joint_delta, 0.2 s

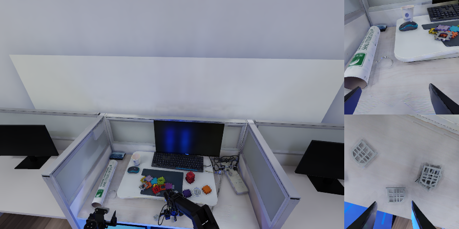R joints 37 102 67 -42 4 16, 295 -93 42, 18 7 -98, 35 -94 0, 46. L joints -2 2 1 -11 -5 4, 240 303 118, 96 3 -27, 1 -100 -7, 87. Camera -268 -144 1121, 86 9 -50, 10 -99 0

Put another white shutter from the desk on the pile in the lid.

R507513485530506506501
